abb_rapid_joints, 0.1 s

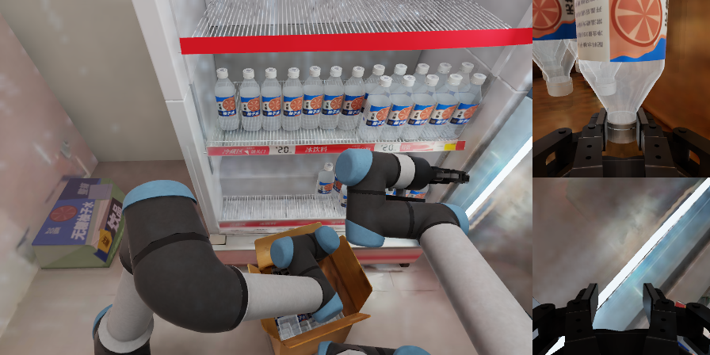R joints -190 -110 128 -147 -156 184, 352 -457 717, 10 -94 -32, 68 30 -67, 40. L joints -249 -60 110 -113 -80 98, 328 -48 265, 1 47 -88, -20 87 46, 23. Camera -59 0 1216, 67 -3 -74, -7 -100 -2
T_ROB_R: MoveAbsJ [-189.8,-109.5,127.7,-146.9,-155.5,183.8], vmax, fine, tool0;
T_ROB_R: g_MoveTo 40.1;
T_ROB_L: MoveAbsJ [-248.5,-60.1,109.6,-113.2,-80.0,97.7], vmax, fine, tool0;
T_ROB_L: g_MoveTo 22.9;

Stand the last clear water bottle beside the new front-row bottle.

T_ROB_R: g_MoveTo 40.2;
T_ROB_L: MoveAbsJ [-247.6,-64.2,110.9,-116.8,-82.5,98.8], vmax, fine, tool0;
T_ROB_L: g_MoveTo 0.0;
